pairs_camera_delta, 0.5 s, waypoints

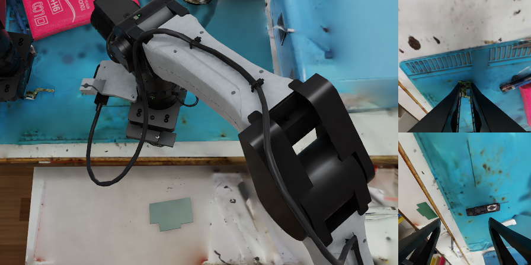R -54 -25 883, -1 36 93, 22 -91 35, 85. L -282 -68 916, -1 35 94, 15 -92 35, 19. Camera 858, 3 -35 -94

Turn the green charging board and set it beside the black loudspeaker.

R: position x=+6 y=+51 z=-38 rotation rx=+2.0 ry=+11.8 rz=+37.5 grip=+1 | L: position x=+6 y=-16 z=-23 rotation rx=+1.1 ry=+0.2 rz=+2.5 grip=-11
